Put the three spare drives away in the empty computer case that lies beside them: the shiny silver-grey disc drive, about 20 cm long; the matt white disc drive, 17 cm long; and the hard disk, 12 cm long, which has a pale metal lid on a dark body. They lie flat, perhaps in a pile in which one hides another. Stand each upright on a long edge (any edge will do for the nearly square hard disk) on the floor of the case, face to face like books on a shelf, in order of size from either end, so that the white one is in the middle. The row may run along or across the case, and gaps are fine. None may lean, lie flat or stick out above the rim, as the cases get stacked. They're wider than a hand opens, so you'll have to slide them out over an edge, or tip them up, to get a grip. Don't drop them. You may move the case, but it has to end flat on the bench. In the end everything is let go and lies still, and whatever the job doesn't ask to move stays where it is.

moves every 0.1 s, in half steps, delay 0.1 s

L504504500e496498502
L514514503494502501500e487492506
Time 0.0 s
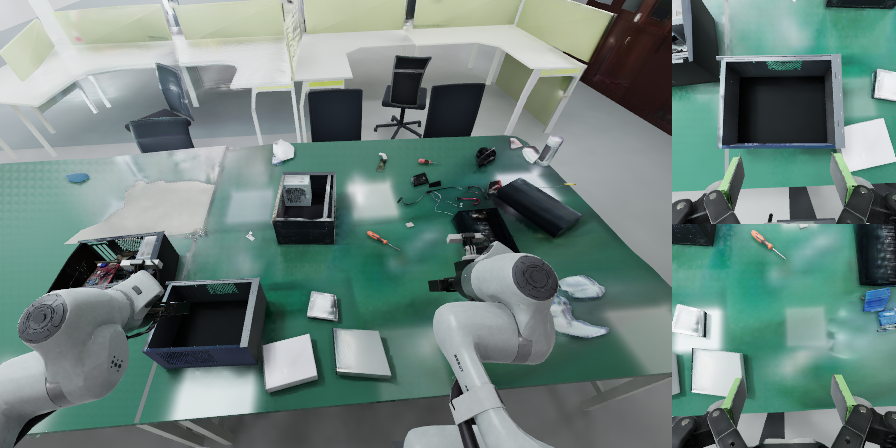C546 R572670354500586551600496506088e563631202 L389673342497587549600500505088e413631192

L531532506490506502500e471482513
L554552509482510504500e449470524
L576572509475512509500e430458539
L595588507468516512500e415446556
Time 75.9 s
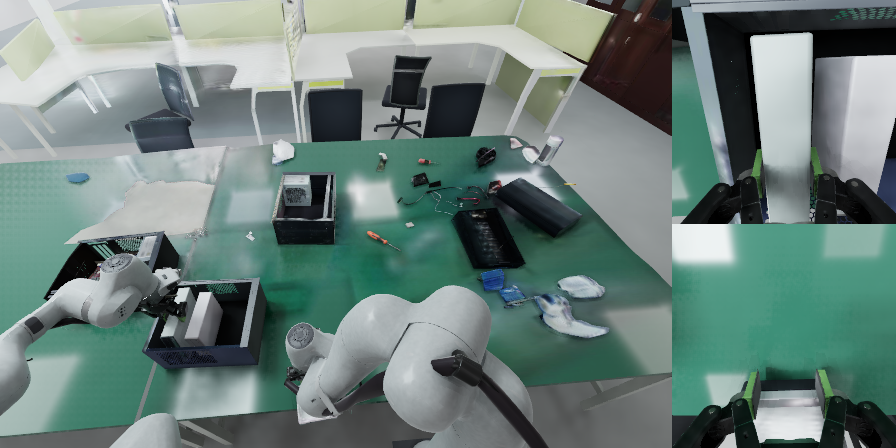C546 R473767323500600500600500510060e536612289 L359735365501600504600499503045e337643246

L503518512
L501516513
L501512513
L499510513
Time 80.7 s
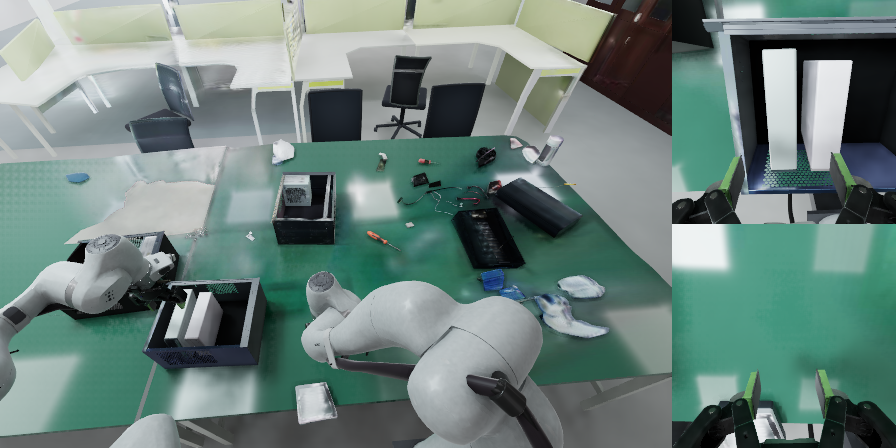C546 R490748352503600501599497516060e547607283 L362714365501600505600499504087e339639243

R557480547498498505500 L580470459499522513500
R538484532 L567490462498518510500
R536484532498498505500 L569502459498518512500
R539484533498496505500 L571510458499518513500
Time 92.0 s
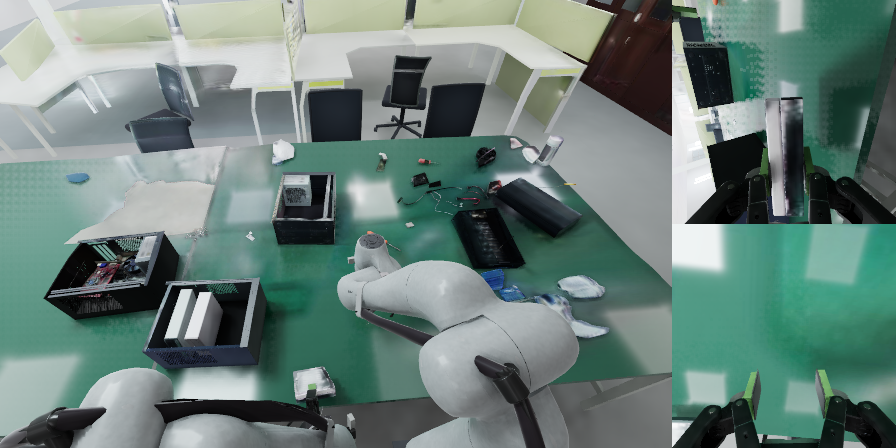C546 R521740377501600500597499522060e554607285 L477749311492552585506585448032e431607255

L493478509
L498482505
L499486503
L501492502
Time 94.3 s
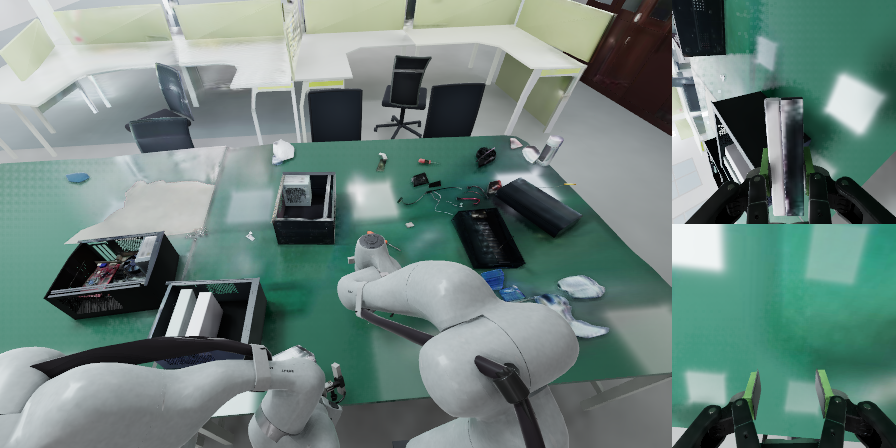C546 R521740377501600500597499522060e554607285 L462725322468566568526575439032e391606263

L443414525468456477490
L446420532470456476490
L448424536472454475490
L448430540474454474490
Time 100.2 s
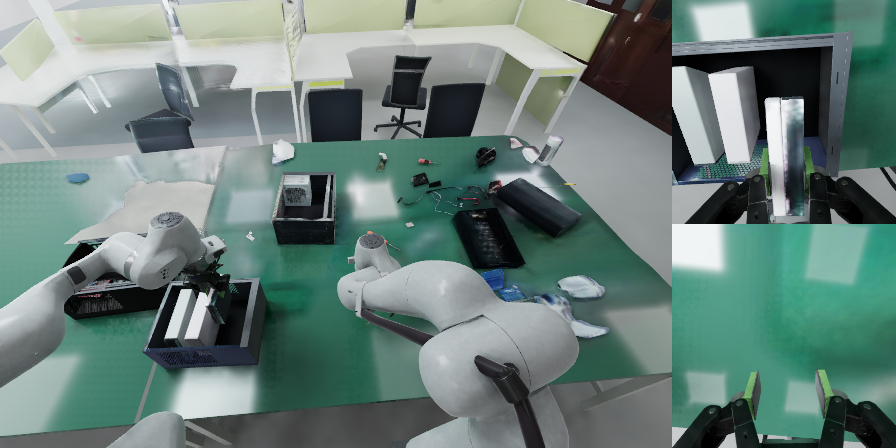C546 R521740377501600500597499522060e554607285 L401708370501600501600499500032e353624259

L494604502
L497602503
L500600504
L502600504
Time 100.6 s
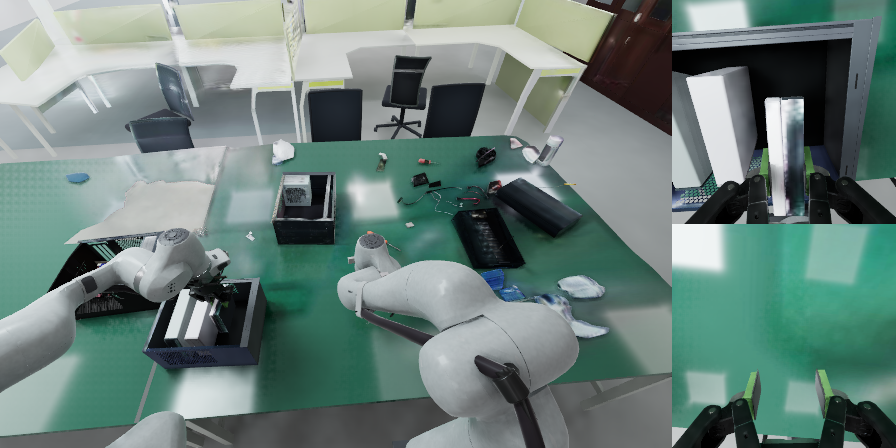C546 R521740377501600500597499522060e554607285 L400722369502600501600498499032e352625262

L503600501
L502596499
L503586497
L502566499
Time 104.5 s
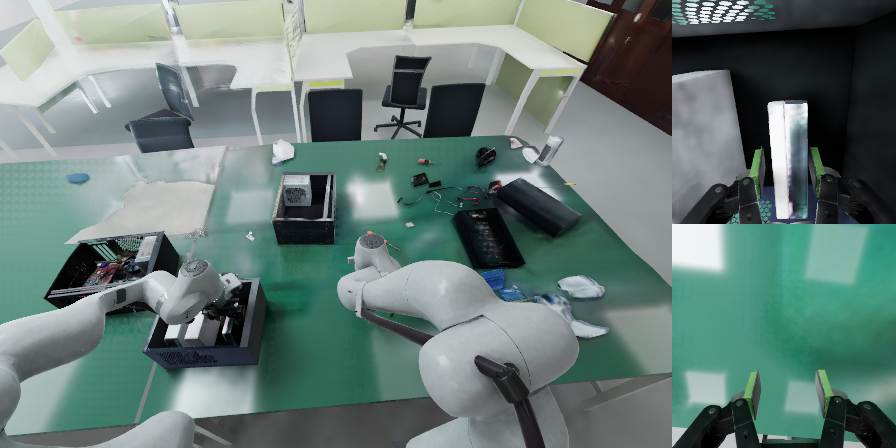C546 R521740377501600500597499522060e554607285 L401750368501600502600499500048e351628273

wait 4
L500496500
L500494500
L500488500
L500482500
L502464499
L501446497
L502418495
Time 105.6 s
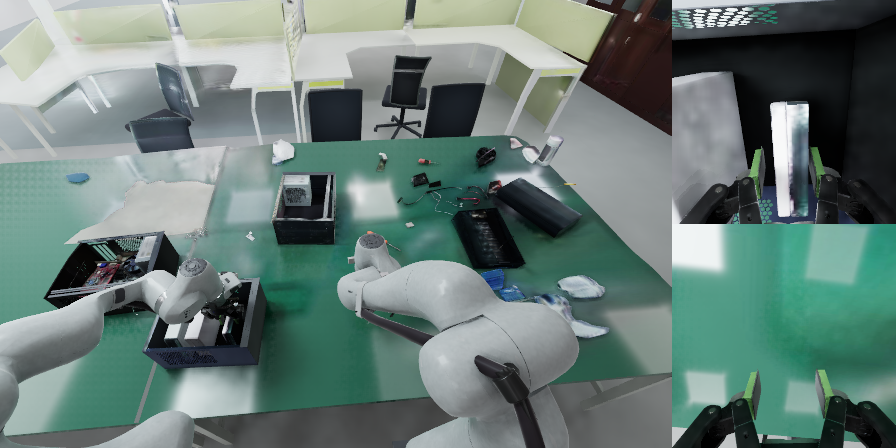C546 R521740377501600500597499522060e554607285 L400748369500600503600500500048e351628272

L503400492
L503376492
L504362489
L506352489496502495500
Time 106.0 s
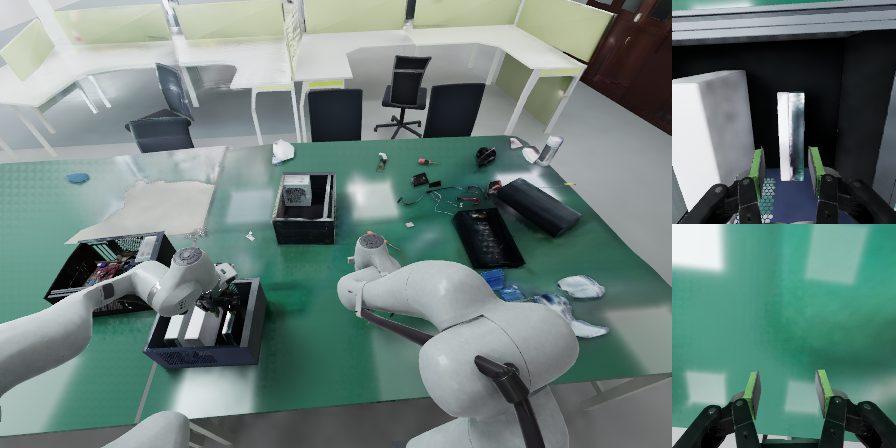C546 R521740377501600500597499522060e554607285 L400734369498600503600502502048e352625266

L509346490495504493500
L510392489495504493500
L512436488496504491500
L515478485494504492500
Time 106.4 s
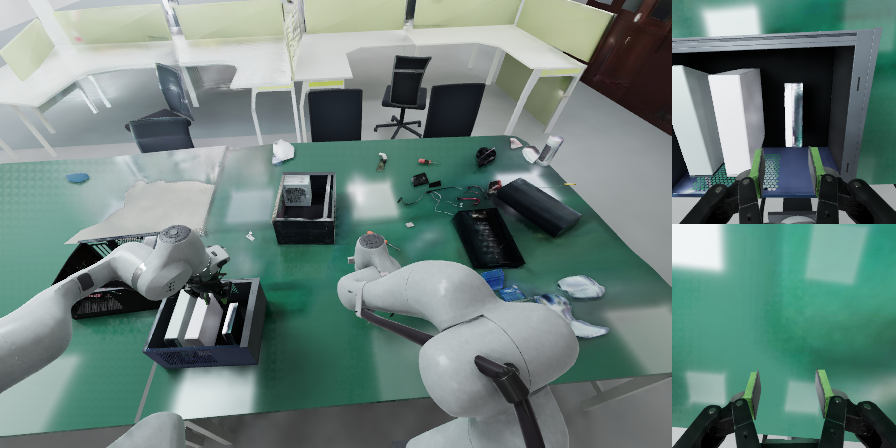C546 R521740377501600500597499522060e554607285 L399714370497600504600503502048e353623259

L517496479493504490500
L517498479494506492500
L518498481494506492500
L515498485495504493500
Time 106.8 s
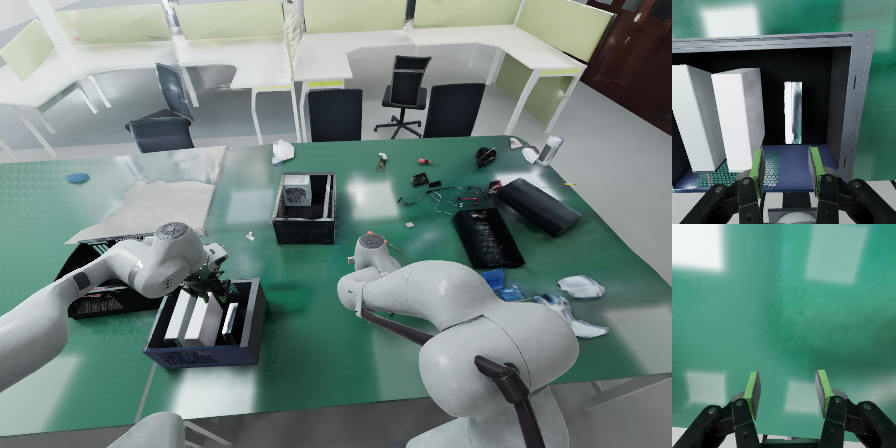C546 R521740377501600500597499522060e554607285 L399713370498600503600502502048e353624258

L512498488498502494500
L510498493
L507500497
L504502498
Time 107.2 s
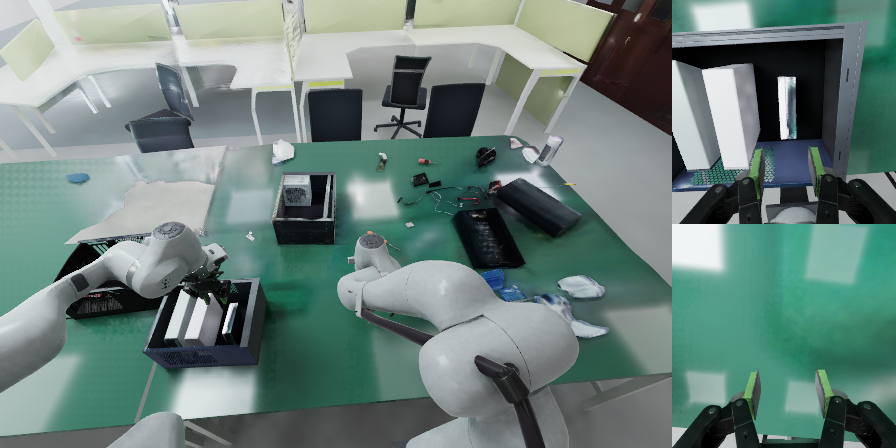C546 R521740377501600500597499522060e554607285 L400712368501600502600499501048e351625258

hold
hold
hold
hold
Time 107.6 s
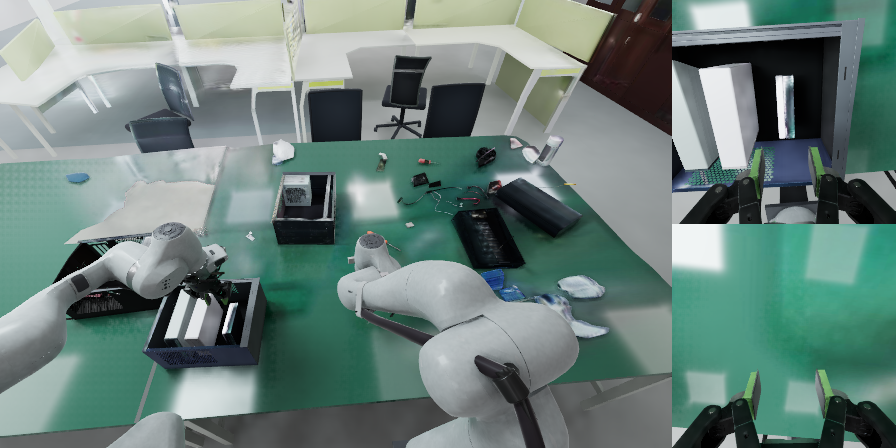C546 R521740377501600500597499522060e554607285 L401712368501600501600499500048e351625258

hold
hold
hold
hold
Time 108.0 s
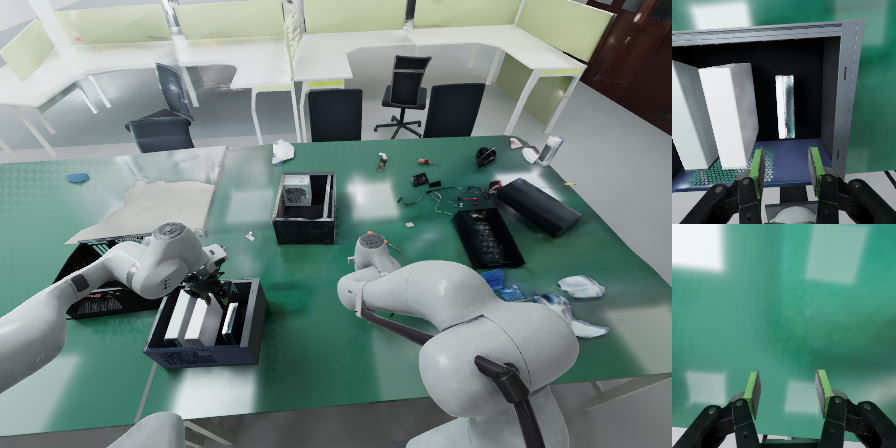C546 R521740377501600500597499522060e554607285 L401712368501600501600499500048e351625258

hold
hold
hold
hold
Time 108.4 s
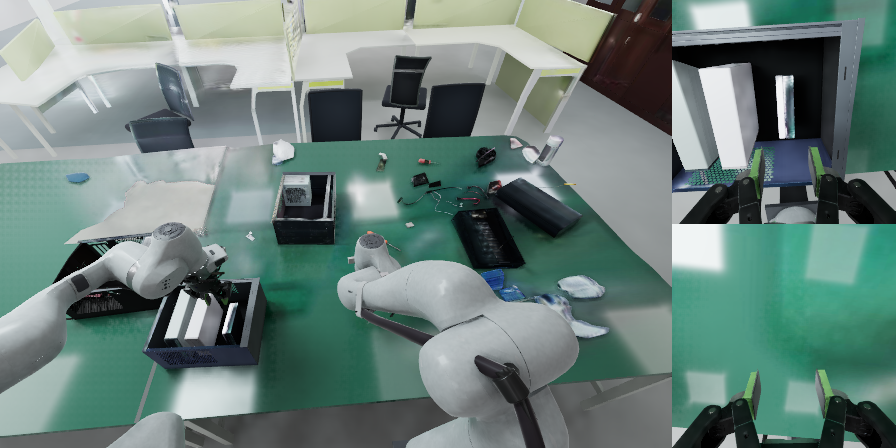C546 R521740377501600500597499522060e554607285 L401712368501600501600499500048e351625258

hold
hold
hold
hold
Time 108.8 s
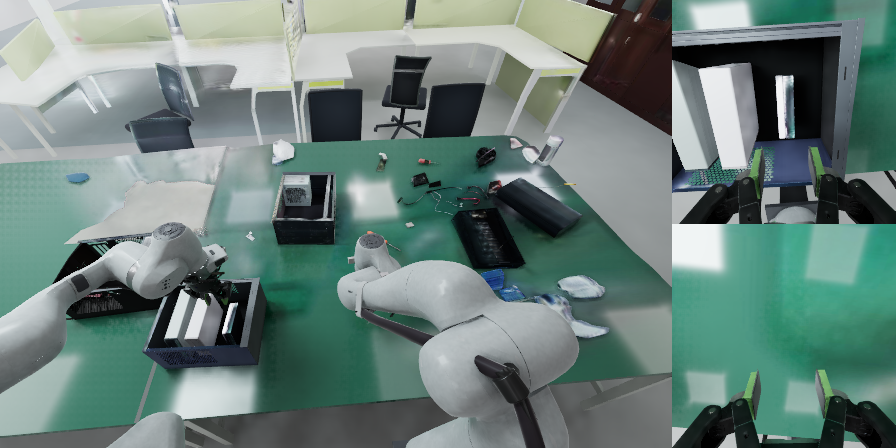C546 R521740377501600500597499522060e554607285 L401712368501600501600499500048e351625258

done
